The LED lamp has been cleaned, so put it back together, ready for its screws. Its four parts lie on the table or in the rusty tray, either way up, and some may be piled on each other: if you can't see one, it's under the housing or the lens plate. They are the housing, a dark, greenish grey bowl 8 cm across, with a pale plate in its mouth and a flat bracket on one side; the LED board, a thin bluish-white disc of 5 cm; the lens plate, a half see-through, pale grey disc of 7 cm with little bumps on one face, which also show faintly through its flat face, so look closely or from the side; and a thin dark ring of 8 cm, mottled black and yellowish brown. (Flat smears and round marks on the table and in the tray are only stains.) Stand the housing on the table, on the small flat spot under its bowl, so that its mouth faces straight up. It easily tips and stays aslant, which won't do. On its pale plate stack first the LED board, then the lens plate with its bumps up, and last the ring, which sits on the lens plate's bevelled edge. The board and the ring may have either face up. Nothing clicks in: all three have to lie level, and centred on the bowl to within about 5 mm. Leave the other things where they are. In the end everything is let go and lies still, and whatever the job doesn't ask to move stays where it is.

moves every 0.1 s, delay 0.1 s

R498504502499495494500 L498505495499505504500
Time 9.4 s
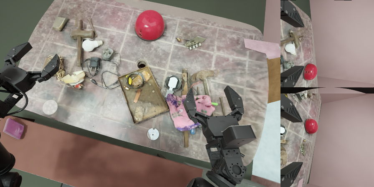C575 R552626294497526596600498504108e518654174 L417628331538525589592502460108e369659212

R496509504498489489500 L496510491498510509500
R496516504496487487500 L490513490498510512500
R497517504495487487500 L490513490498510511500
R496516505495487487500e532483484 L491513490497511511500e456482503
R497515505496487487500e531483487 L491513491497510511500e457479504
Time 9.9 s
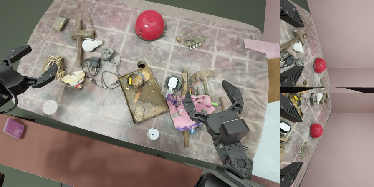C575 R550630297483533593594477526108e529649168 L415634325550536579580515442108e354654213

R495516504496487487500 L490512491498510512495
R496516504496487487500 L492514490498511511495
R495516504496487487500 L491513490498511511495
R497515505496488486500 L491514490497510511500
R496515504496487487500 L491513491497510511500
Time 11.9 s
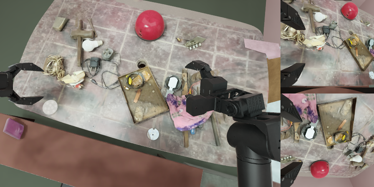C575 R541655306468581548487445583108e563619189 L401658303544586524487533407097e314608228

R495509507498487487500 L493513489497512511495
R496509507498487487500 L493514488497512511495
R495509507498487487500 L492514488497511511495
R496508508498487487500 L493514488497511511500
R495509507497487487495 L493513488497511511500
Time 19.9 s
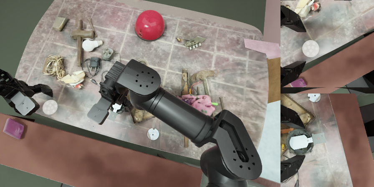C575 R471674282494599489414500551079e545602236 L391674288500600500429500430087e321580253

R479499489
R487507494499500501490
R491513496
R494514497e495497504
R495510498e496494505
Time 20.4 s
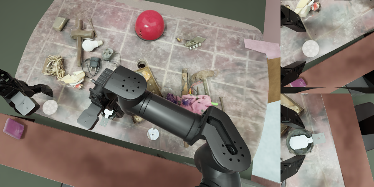C575 R463679278491599486414500550079e542602239 L391674288500600500429500430087e321580253

R498506501500500500490
R497504501
R497505501
R496505500
R497505500
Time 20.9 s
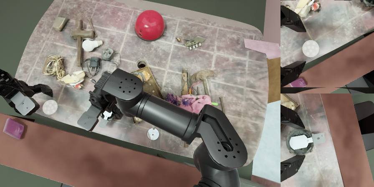C575 R462682277491599486414500550079e541602239 L391674288500600500429500430087e321580253

R497504500499500500490
R499502501
hold
R500498501
R499498501
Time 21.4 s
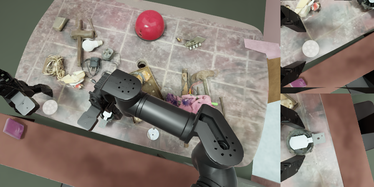C575 R462684277491598484414500550079e541603240 L391674288500600500429500430087e321580253

R499498501
R500499501
R500499502
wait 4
R500502500502500501490
R500505500
R501506499
R500507498501500500490
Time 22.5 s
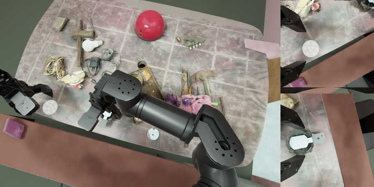C575 R461684278490599487414499550079e541603239 L391674288500600500429500430087e321580253

R500506499
R500506498
R501505499
R501505499
R500505499
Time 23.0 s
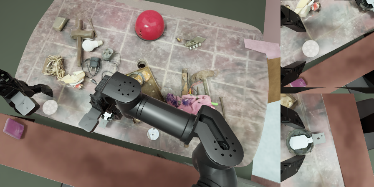C575 R461686278491599488413498550079e541604239 L391674288500600500429500430087e321580253

R500506499
R500506499
R500506498
R500500500
hold
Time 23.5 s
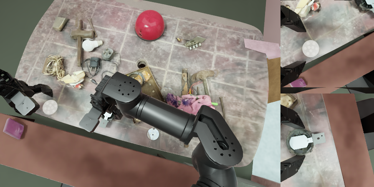C575 R461686278490599488413498550079e541604239 L391674288500600500429500430087e321580253

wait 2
R500501500500500500524
R500501500500500500524
R500501500500500500520
R500500500500500500509
hold
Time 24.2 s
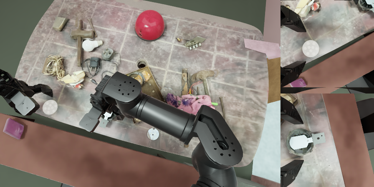C575 R462686278490599488413498550102e541604239 L391674288500600500429500430087e321580253

hold
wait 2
R505481497
R510461495501501499500
R520465494503502499491
R528481490503503499491
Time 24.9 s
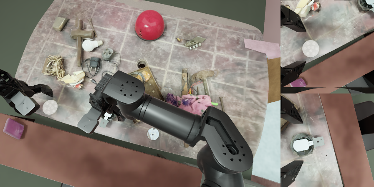C575 R465676276491599489414498551101e546601236 L391674288500600500429500430087e321580253

R531491487502504498493
R531494487502503498489
R532497485503503498492
R532500486502503498494
R531500485502503498490
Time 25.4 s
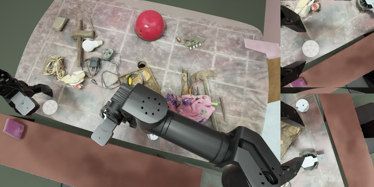C575 R481674268494600492417499556087e558597224 L391674288500600500429500430087e321580253

R533500485503503498492
R531500484502503498494
R531500485502504498490
R531499485502503498492
R529499485502503499494
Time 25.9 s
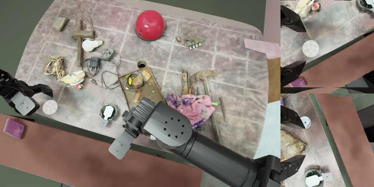C575 R497674261497600497420500560074e566594210 L391674288500600500429500430087e321580253

R518500491
R515500493501502499492
R514500492501501499492
R514500492501501499494
R512500494
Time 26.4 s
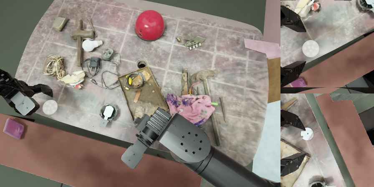C575 R506674256499600499422500563065e570592199 L391674288500600500429500430087e321580253

R509500495
R508500496501501500500
R507500496
R506500496500501499500
R506500496
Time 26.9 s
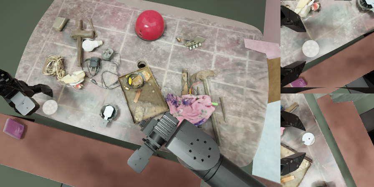C575 R510674255500600500423500564065e572590194 L391674288500600500429500430087e321580253

R506500496
R504500498
hold
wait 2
R501513500
R501524500
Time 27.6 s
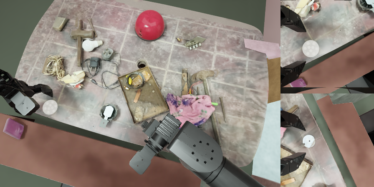C575 R511675255500600501423500564065e572591193 L391674288500600500429500430087e321580253

R501527497
R500516497
R500513498
R499513499
R500514498
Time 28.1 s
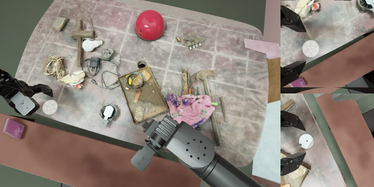C575 R512684254500600500423500564065e571593194 L391674288500600500429500430087e321580253

R500512499
R500510499
R500509499
R500508499
R500508499
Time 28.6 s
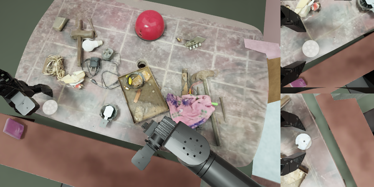C575 R512689254500600500423500564065e571594195 L391674288500600500429500430087e321580253

R500507499
R500505499
R500502500
hold
hold
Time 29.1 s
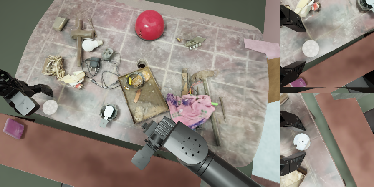C575 R512690254500600500423500564065e571595195 L391674288500600500429500430087e321580253

R500502500
R500503500
R500503499
R500503499
R500500500
hold
R500499500
R500498500
hold
R500497500500500500474
R500496500500500500474
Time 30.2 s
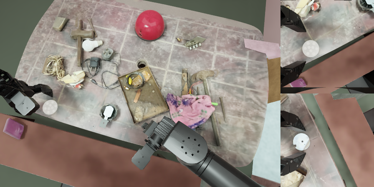C575 R511690254500600500423500564059e571595196 L391674288500600500429500430087e321580253

R501497500500500500480
R501498500500500500488
R500498500500500500488
R500498500500500500488
R500498500
R500498500
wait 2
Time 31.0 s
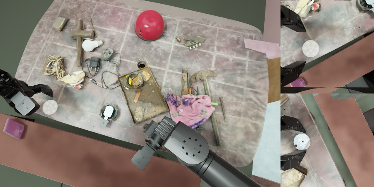C575 R512689254500600499423500564051e571594196 L391674288500600500429500430087e321580253

R499477501
R498455502
R485452516
R473461524
R466478525
R468491524
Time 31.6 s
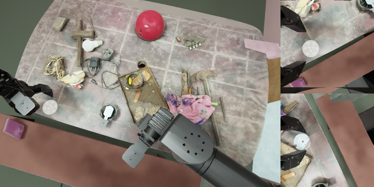C575 R503671260500600499424500564051e569592202 L391674288500600500429500430087e321580253

R470497522
R482498515
R482498514
R476498519
R469497523
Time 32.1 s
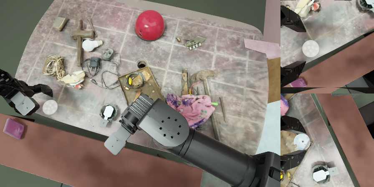C575 R491670269500600499423500564051e563593217 L391674288500600500429500430087e321580253

R482498514
R482498514
R476498519
R471497521
R482499514
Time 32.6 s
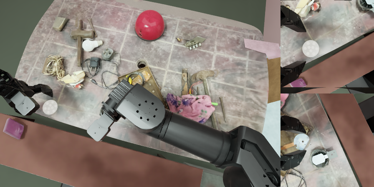C575 R479669278500600499423500564051e555594229 L391674288500600500429500430087e321580253

R486499512
R486499512501501500490e487491515
R486498511e487489514
R491499509
R492500508
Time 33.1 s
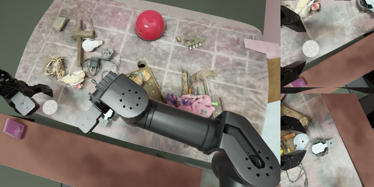C575 R473668283500600500423500564051e548593236 L391674288500600500429500430087e321580253

R492501506
R493500505
R494500505
R494500506e493492507
R494500506e493490507
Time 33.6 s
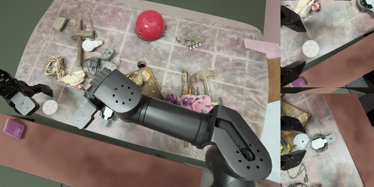C575 R469668285499600500423499564051e545592239 L391674288500600500429500430087e321580253

R498500504
hold
hold
hold
R493509492 L499513497
R487515484 L499523495
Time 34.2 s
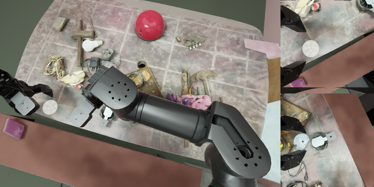C575 R468668286500600501424499565051e544591241 L392675288501600501429501430087e321580253

R484517479 L497525492
R490511486 L497515495
R494512492 L498513497
R496514496 L499514499
R497515494 L498514497
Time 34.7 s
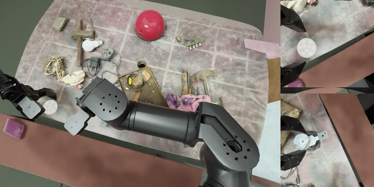C575 R463675280500600501424499564051e542593242 L391684286501600500429501430087e323580255

R498512496 L498511498
R498510497 L499509498
R498509497 L499508499
R499509498 L499508499
R499509497 L499507499
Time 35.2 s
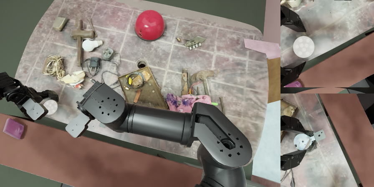C575 R462679279500600501424499564051e541596242 L391689286501600500429500430087e324580257

R498509498 L499507499
R498506498 L500504500
R500503499
L500500501501500500469
L500500501500500500469
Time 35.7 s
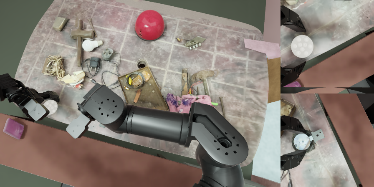C575 R462681278500600500424500564051e540597242 L391690286500600500429500430081e325581258

L500500499500500500476
L500500500500500501488
L500500499500500500488
L500500499500500500488
hold
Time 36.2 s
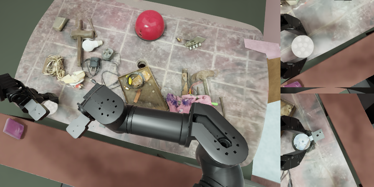C575 R462681278500600500424499564051e540597242 L391690285500600500429500429069e325580258

hold
hold
hold
R500501499500500500514
R500501499500500500514
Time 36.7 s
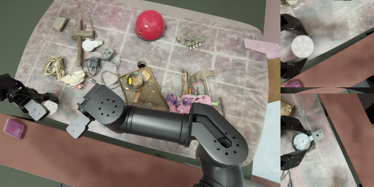C575 R462681278500600501424499564053e540597242 L391690285500600500429500429069e325581258

R500501499500500500511
R499499500500500500505
hold
hold
hold
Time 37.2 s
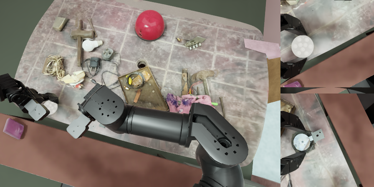C575 R462681278500600500424500565064e543596240 L391690285500600500429500429069e324581257

hold
R501478501502499503500 L505477500499500497490
R502457501504498507500 L510453500497499495490
R505457505507497513500 L524453505496497488490
R506470505509496516500 L533464507494495484490
R508481503508497516505 L533476507493494483490
R507486501508496516505 L532482508494495483490
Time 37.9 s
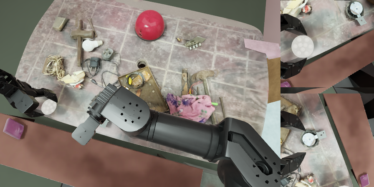C575 R463665279477597511423475558065e555593229 L403672284521597488434505425069e321581253

R508489502508497516506 L531485505492495484490
R509490502508497516500 L531486504491495484490
R508491501508497516500e520507462 L531486504492495484490
R509491502508497516500e516507465 L530487504492494484490
R509492503507497516505 L531487503492495484490
